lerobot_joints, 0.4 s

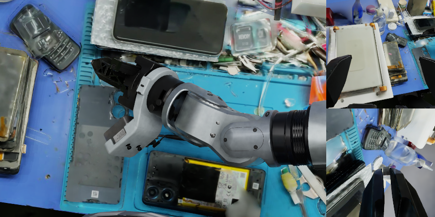R joints -83 -42 98 -20 -28 28 12, 273 66 90, 41 72 -56, 8 59 81, 8. L joints 61 56 110 -32 -83 63 -47, 150 288 272, 77 -27 -58, -32 -95 2, 82. Camera 147 -5 860, 9 -1 -100, 2 -100 1
{"right_j1.pos": -83.4, "right_j2.pos": -41.8, "right_j3.pos": 97.8, "right_j4.pos": -19.9, "right_j5.pos": -28.2, "right_j6.pos": 27.8, "right_j7.pos": 12.3, "right_grip.pos": 10, "left_j1.pos": 60.5, "left_j2.pos": 56.1, "left_j3.pos": 109.8, "left_j4.pos": -31.6, "left_j5.pos": -83.4, "left_j6.pos": 62.9, "left_j7.pos": -46.8, "left_grip.pos": 100}

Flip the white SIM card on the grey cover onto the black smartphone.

{"right_j1.pos": -86.8, "right_j2.pos": -42.9, "right_j3.pos": 105.0, "right_j4.pos": -17.6, "right_j5.pos": -53.4, "right_j6.pos": 24.8, "right_j7.pos": 26.9, "right_grip.pos": 4, "left_j1.pos": 60.5, "left_j2.pos": 56.1, "left_j3.pos": 109.8, "left_j4.pos": -31.6, "left_j5.pos": -83.4, "left_j6.pos": 62.9, "left_j7.pos": -46.8, "left_grip.pos": 100}
